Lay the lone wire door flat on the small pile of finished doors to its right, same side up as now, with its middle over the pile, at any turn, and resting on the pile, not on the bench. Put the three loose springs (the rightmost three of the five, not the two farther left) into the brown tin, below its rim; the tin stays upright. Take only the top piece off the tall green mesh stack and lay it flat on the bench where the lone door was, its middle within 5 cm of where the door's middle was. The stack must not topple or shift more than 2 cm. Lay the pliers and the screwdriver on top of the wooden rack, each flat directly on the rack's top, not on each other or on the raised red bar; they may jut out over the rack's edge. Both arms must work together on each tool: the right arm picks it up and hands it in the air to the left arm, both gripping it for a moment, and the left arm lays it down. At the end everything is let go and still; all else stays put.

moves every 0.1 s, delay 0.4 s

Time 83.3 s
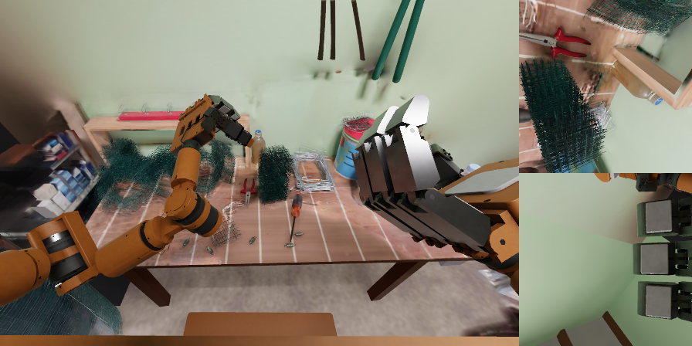C543 R547542309462459583566551555038e618602298 L483586378566575506445543572115e401615289 E500543

L471456507515499513500e484493503
L479468503511498510500e488494503
L488481501506499505500e493496502
L495493501e497499501
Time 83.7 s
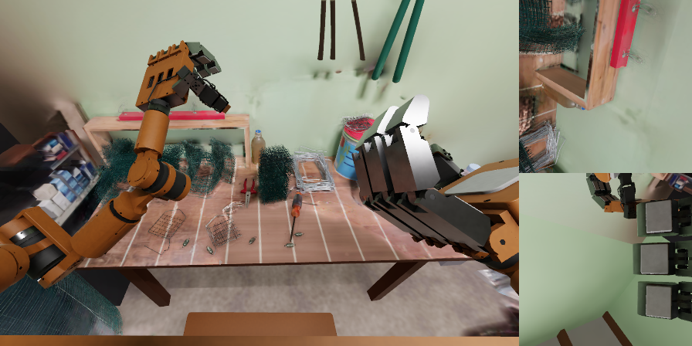C543 R547542309462459583566551555038e618602298 L467560387549583528441507581115e392612291 E500543

hold
hold
hold
hold
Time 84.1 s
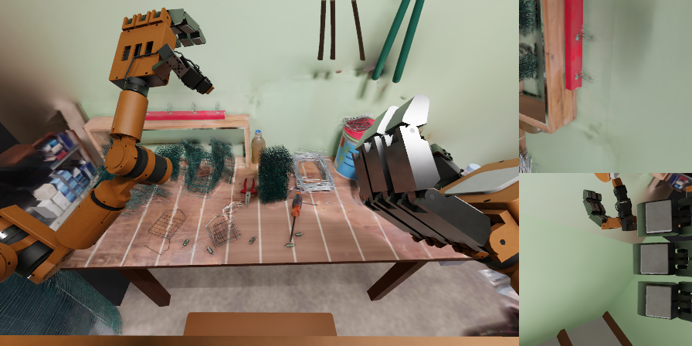C543 R547542309462459583566551555038e618602298 L459548389538583541440489579115e387610292 E500543

R498502503497500500500e499500500
R492509511490500499500e497502500
R484519521480499497500e495503500
R476531530470500494500e493503500
R470546537464501491500e491504500
R466563539459503488500e491506499
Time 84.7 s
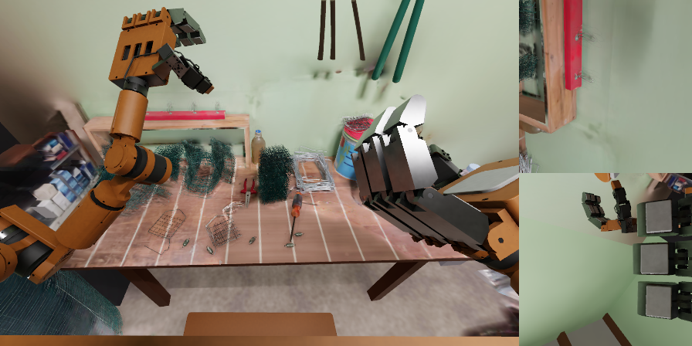C543 R546543311462463585567552553038e618602298 L459548389538583541440488579115e387610292 E500543

R465580538456506484500e491507498
R469594533456509481500e491507498
R477604526457511478500e492507498
R487608518460512476500e493506499
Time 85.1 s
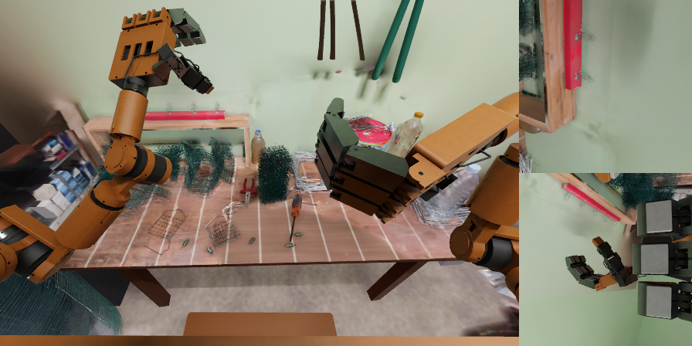C543 R535560324461511592573564523038e615604298 L459548389538583541440488579115e387610292 E500543

R497606511465513475500e493505499
R506596505471513477500e495504499
R512580501477512480500e497504498
R514558499484509484500e497502499
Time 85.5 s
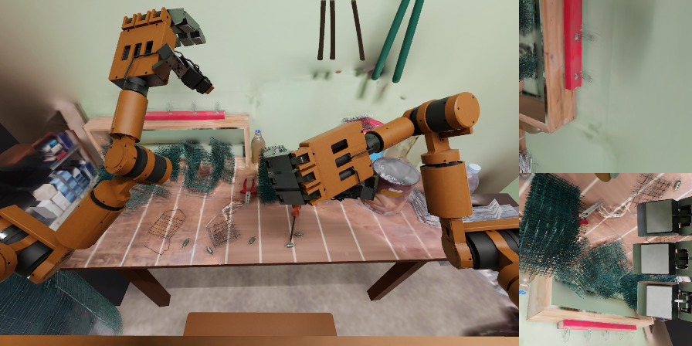C543 R524595337482568571588544480039e612607298 L459548389538583541440488579115e387610292 E500543

R509533499491505490500e498501500
R503511500497502497500e499500500
hold
hold
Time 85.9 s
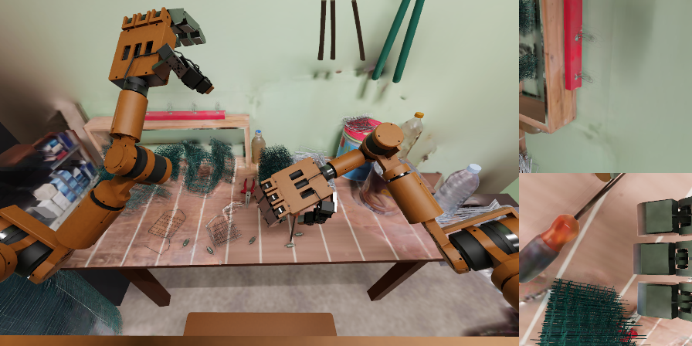C543 R527640339524592529587492452039e609609297 L459548389538583541440488579115e387610292 E500543

hold
hold
R499503502500501500494
R498506505500501500495
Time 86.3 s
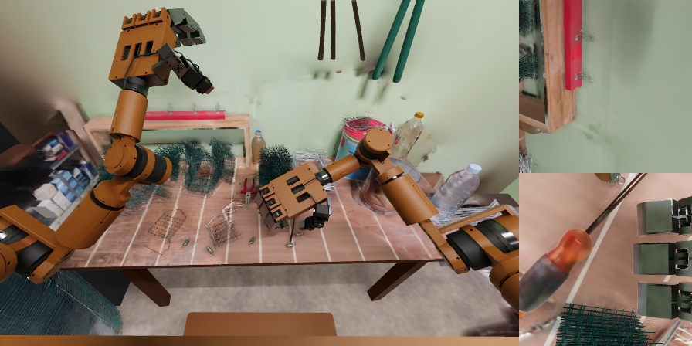C543 R528646339530592524585485450039e609609297 L459548389538583541440488579115e387610292 E500543

R498506505
R499505504
R499505503500501500500e489504497
R499504503e488505496
R499504503
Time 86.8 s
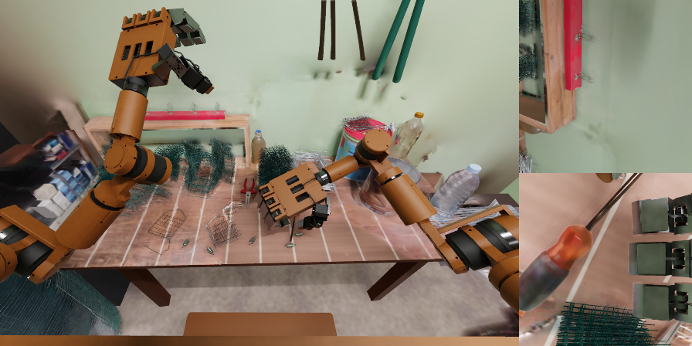C543 R528647340530593523585485449033e608610297 L459548389538583541440488579115e387610292 E500543

R499504501
R499504500
R500504501
R500503501
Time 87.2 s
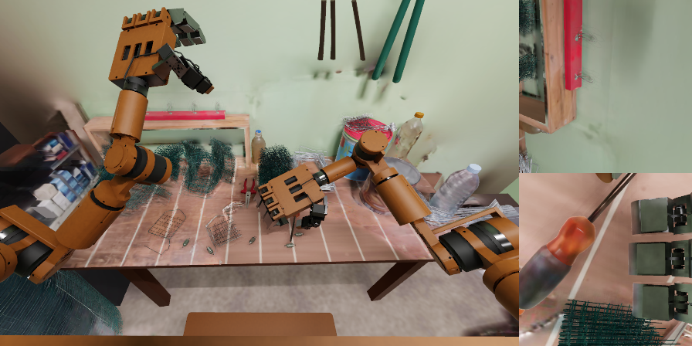C543 R527649342530592523584485448033e605610297 L459548389538583541440488579115e387610292 E500543

R500503500e491503497
R500503500e490503497
R499503500
hold
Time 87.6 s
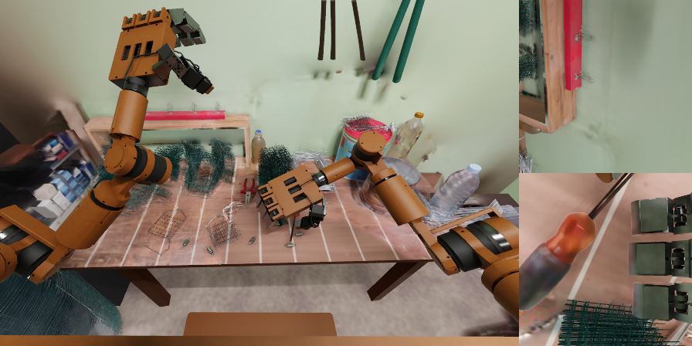C543 R527650343530593523584486448033e604610297 L459548389538583541440488579115e387610292 E500543

R500502501
R500502501
R500502500
R500502500e493502497
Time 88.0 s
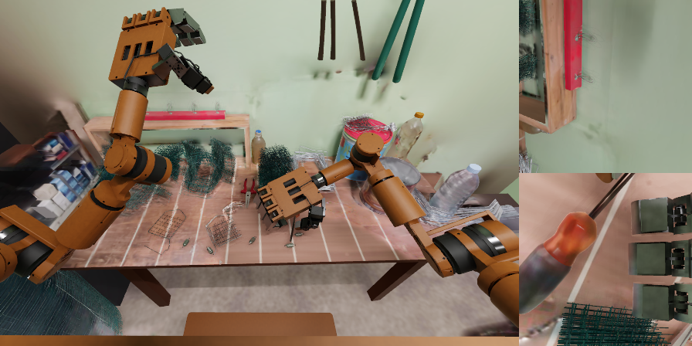C543 R527652343530592523584485448033e601611296 L459548389538583541440488579115e387610292 E500543

Re492502497
R500502500500500500490
R500503500500500500490
R500502500
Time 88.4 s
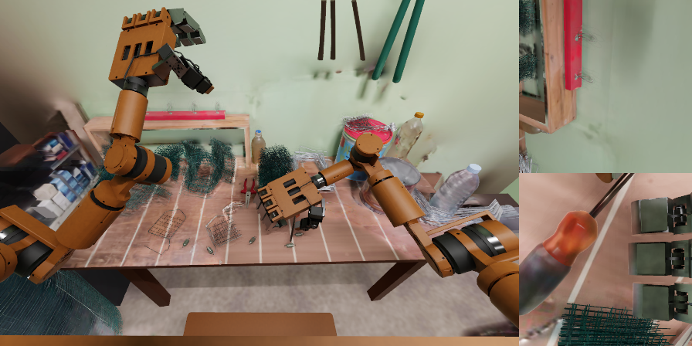C543 R527652343530592523584485448033e601611296 L459548389538583541440488579115e387610292 E500543

hold
R500501500500500500487
R500501500500500500487
R500501500500500500505e495502498
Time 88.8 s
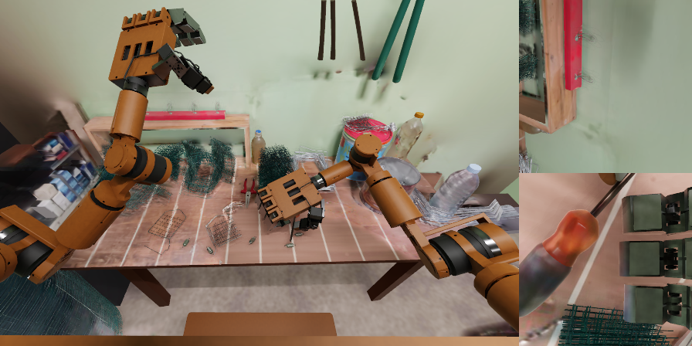C543 R527653344530592523584485448022e599612295 L459548389538583541440488579115e387610292 E500543

Re495502498
R500500499500500499505
R500500499500500499505
hold
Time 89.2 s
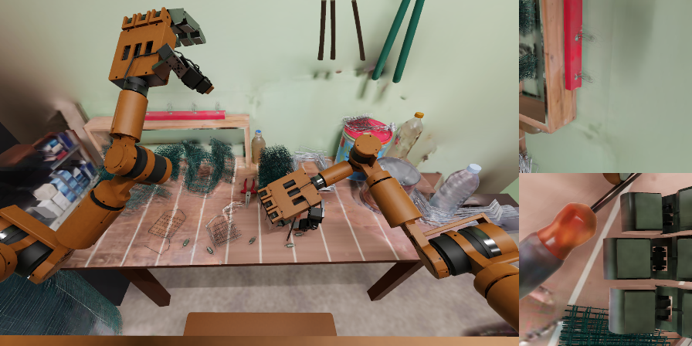C543 R527654344530592523584485448005e599612295 L459548389538583541440488579115e387610292 E500543

hold
hold
R505497498500506500500
R510496495500512500500
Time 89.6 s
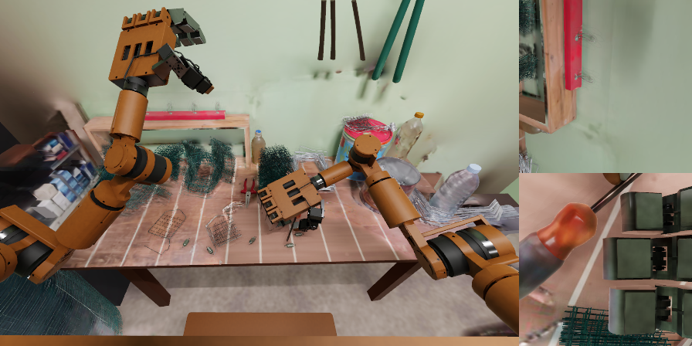C543 R527654343531592523584485448006e598613294 L459548389538583541440488579115e387610292 E500543

R512498495500514500500
R513499495500514500500
R512499494501514500500
R512501494500514500500
R512501495500514500500
R512501495500514500500
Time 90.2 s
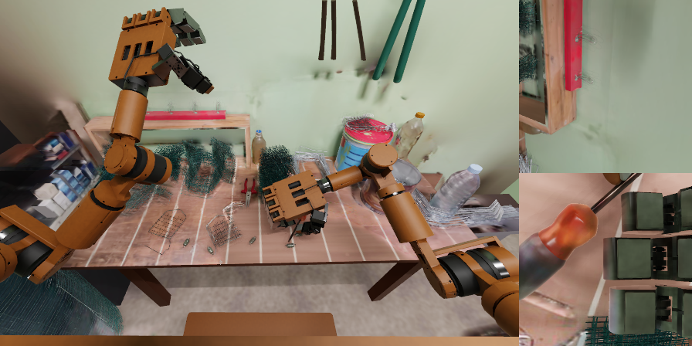C543 R530652341534592517575485435006e604620287 L459548389538583541440488579115e387610292 E500543

R511501498500514500500
R511501501500514500500
R511501502501514500500
R511501502501514500500
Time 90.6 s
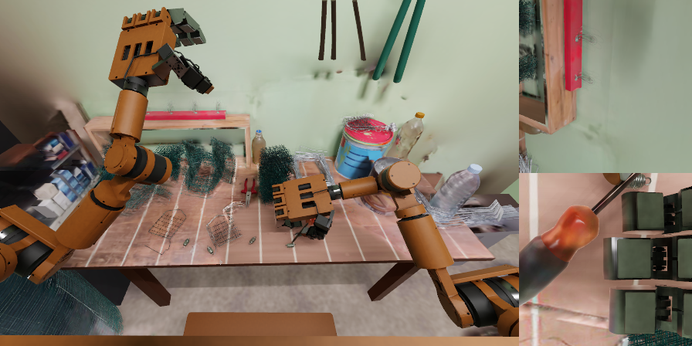C543 R535652338537592510559485421006e610628276 L459548389538583541440488579115e387610292 E500543

R510500502500514500500
R511500502500515500500
R511502502500515500500
R511504502500514499500
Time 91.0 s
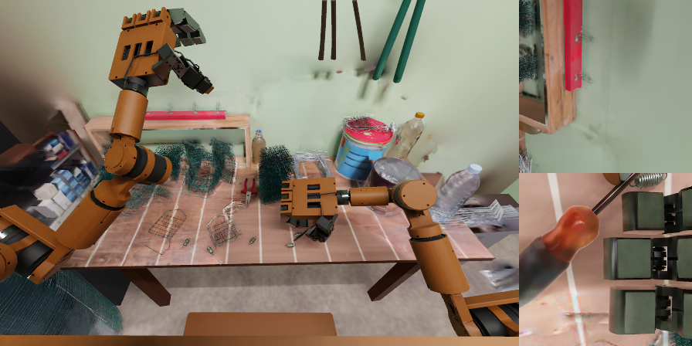C543 R540652339538592502541485410006e613633266 L459548389538583541440488579115e387610292 E500543

R506504501500507499500
R501503501
R500500500500500500520
R500497500500501500520
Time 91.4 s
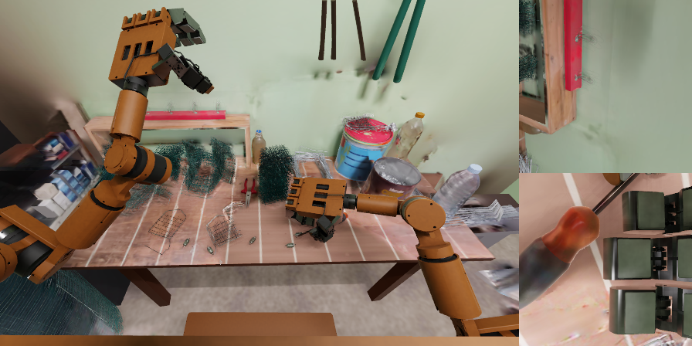C543 R545653340538592493521484403006e613637258 L459548389538583541440488579115e387610292 E500543

R500492500500501500522
R500487500500500500518
R500486500500500500505
R500491500
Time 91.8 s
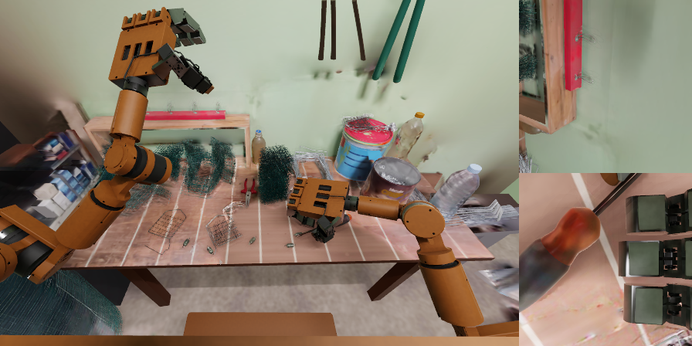C543 R546654340538592491516484403024e613638255 L459548389538583541440488579115e387610292 E500543

R505494501503502501508
R511494501505504502507
R513494500504505502500
R509496500503503502500
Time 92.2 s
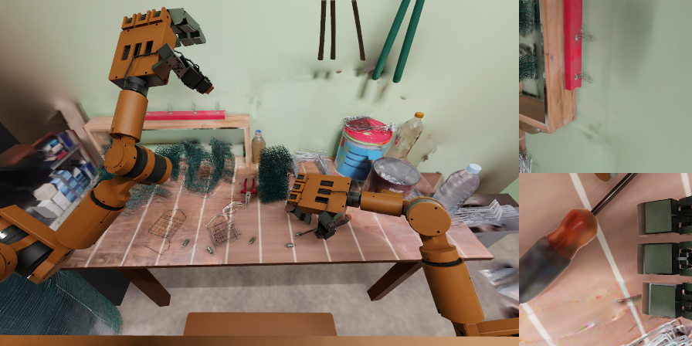C543 R546649340537592491516484402043e613637256 L459548389538583541440488579115e387610292 E500543

R509496500503503502508
R510495500503504502508
R510495500504504502500
R509496500504504502500
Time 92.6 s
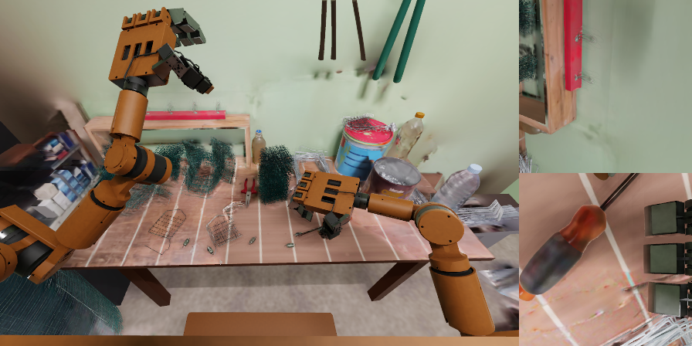C543 R549647340535594495512490401049e614638252 L459548389538583541440488579115e387610292 E500543

R506497499502502501500
R506498499502502501500
R507499500503503501500
R507500500502503501500
